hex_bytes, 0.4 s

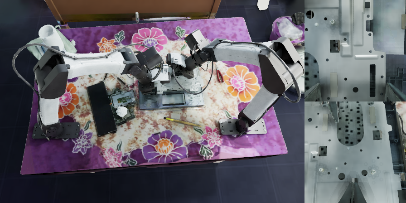R 93 787 461, -64 76 -7, -6 4 100, 1. L 2 791 402, 37 93 4, 8 1 -100, 65. Camera 853, 0 92 38, 100 1 0

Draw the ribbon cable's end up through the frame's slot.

7BE82884A7FC80280AFFF7D27E585F800800800C11
